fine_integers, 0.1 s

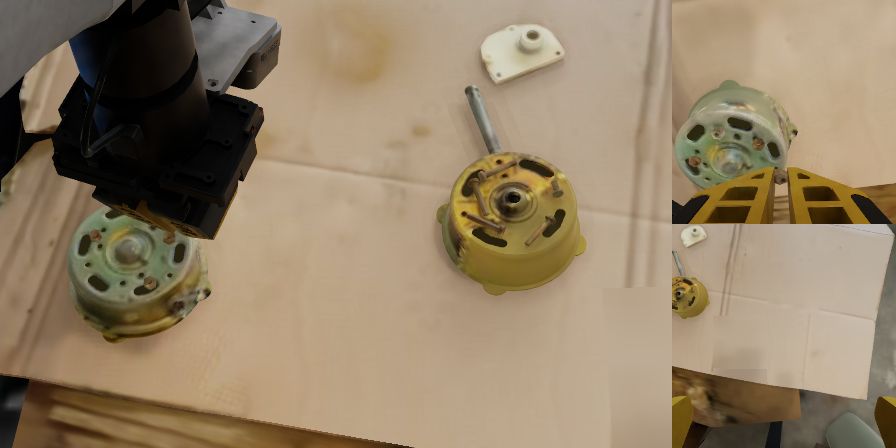R 278 -273 309, 46 1 -89, 0 -100 -1, 94. L 378 128 73, -2 1 -100, -31 -95 0, 5. Camera -5 -12 705, 51 7 -86, 4 -100 -6
27813,-27301,30948,-30414,-17,-7398,9400,37824,12781,7342,-30987,4967,255,499

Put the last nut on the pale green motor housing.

27816,-27298,30963,-30414,-17,-7399,9400,36554,17036,8383,-30940,5243,-293,0
